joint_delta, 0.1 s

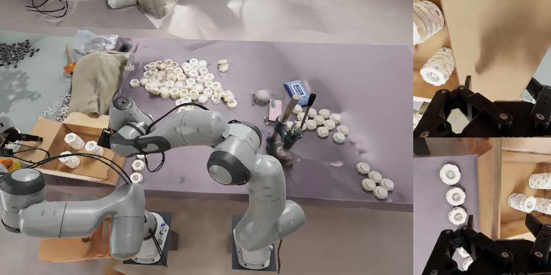R joints 26 31 39 -99 -6 140 69, 336 406 229, -7 38 -92, 13 92 37, 87. L joints -83 -62 127 -69 26 113 59, 395 893 137, 32 -17 -93, 11 98 -15, 87. Camera -89 -35 1171, 46 2 -89, 4 -100 0

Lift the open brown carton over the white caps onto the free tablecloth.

R508511493503494509503500 L520519491459499515490501
